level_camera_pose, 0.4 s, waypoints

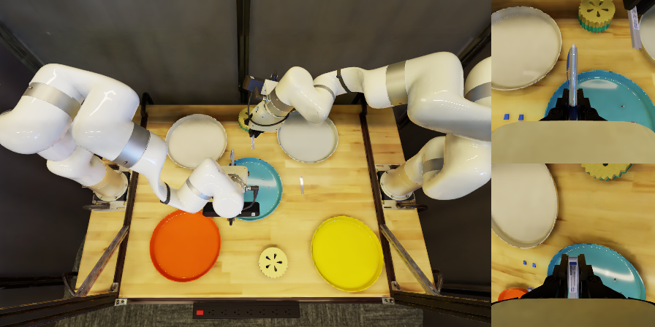R 32 832 448, -37 93 -2, 93 37 4, 10. L -41 881 333, -1 79 61, 100 1 0, 10. Camera 1015, 0 93 37, 100 0 0
R508708362463593498593537504010 L490720333499579561600501500010

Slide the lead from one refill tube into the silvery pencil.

R494704365458591503591542507004 L490720333499579561600501500004
